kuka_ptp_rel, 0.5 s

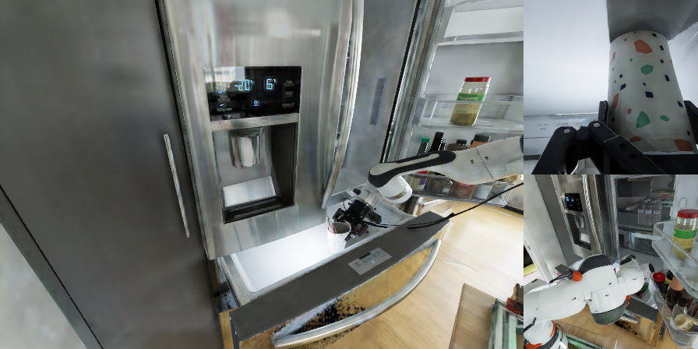R joints 97 -67 -125 -105 -7 127 -110, 548 -173 -115, 17 75 -64, -97 24 3, 71. Camera 257 531 499, 66 -61 -43, -69 -73 -2

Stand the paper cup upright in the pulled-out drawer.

PTP_REL {A1 -0.15, A2 0.00, A3 0.09, A4 -0.17, A5 -0.12, A6 0.07, A7 0.05}
GRIP(72.8)
